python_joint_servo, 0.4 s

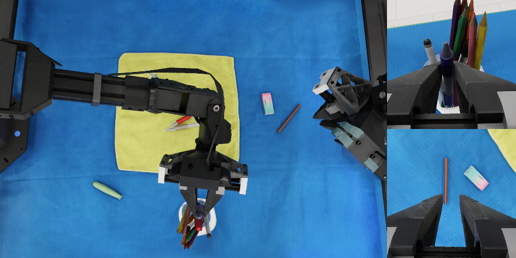R joints 1 -41 51 0 57 -53, 0 -249 167, 0 38 -93, 59 75 31, 15. L joints 0 34 -14 -57 83 114, -170 -18 146, -83 7 -55, 13 99 -7, 8. Camera -162 4 791, 22 -1 -98, 1 -100 2
right.servo_j([0.026, -0.710, 0.896, -0.008, 0.993, -0.924])
right.gripper.move(0.015)
left.servo_j([0.003, 0.597, -0.247, -0.996, 1.447, 1.991])
left.gripper.move(0.008)

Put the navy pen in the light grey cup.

right.gripper.move(0.016)
left.servo_j([0.004, 0.620, -0.247, -0.995, 1.446, 1.991])
left.gripper.move(0.000)
